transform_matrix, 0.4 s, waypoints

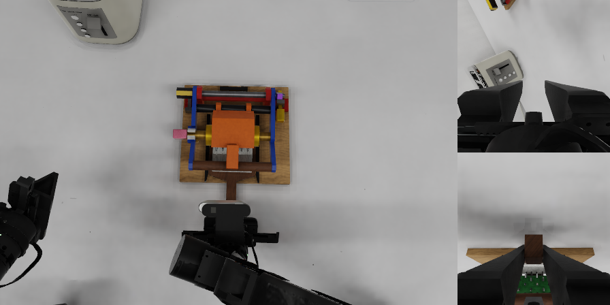R 213 -1 29, 59 -1 -81, 1 100 0, 20. L 244 289 172, 76 -14 -63, -54 41 -74, 30. Camera 160 5 759, 24 0 -97, 2 -100 0
right matrix: -0.810 0.013 0.586 0.213 0.011 1.000 -0.007 -0.001 -0.586 0.001 -0.811 0.029; gripper: 0.020
left matrix: -0.361 -0.539 0.761 0.244 -0.903 0.407 -0.140 0.289 -0.234 -0.737 -0.634 0.172; gripper: 0.030

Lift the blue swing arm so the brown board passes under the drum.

right matrix: -0.829 0.004 0.560 0.187 -0.002 1.000 -0.009 -0.004 -0.560 -0.009 -0.829 0.028; gripper: 0.000
left matrix: -0.360 -0.527 0.770 0.245 -0.899 0.415 -0.136 0.290 -0.248 -0.741 -0.624 0.175
